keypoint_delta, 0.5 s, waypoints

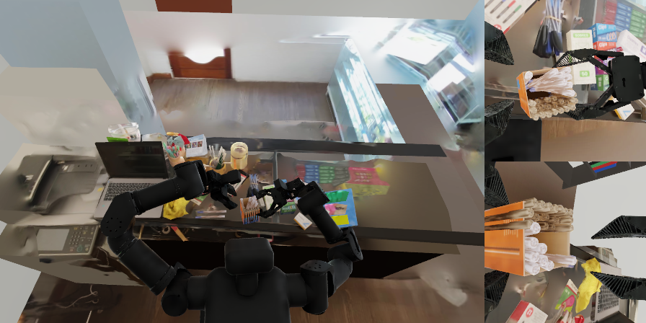R 76 1121 503, -83 52 -20, -22 2 97, 72. L -13 1040 507, 49 87 6, 10 2 -100, 46. Camera 1206, 1 82 57, 100 -2 0

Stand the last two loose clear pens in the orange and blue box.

R500500500498500507502500492 L488617512391529485400534477
